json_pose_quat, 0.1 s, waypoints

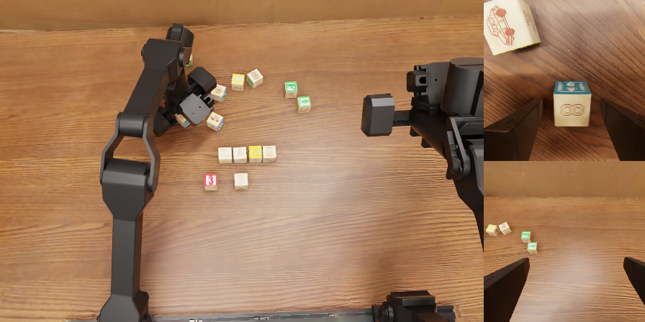R 354 -248 296, 74 1 -67, 2 -100 0, 86. L 479 168 29, 0 0 -100, -69 72 0, 52. Camera 18 39 904, 36 -1 -93, -4 -100 -1
{"right": {"position": [0.354, -0.248, 0.296], "rotation": [0.002, -0.913, -0.010, -0.407], "gripper": 0.086}, "left": {"position": [0.479, 0.168, 0.029], "rotation": [0.001, -0.374, 0.927, -0.001], "gripper": 0.052}}

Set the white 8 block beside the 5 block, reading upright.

{"right": {"position": [0.354, -0.247, 0.297], "rotation": [0.003, -0.913, -0.011, -0.407]}, "left": {"position": [0.479, 0.168, 0.020], "rotation": [0.002, -0.374, 0.928, 0.001]}}
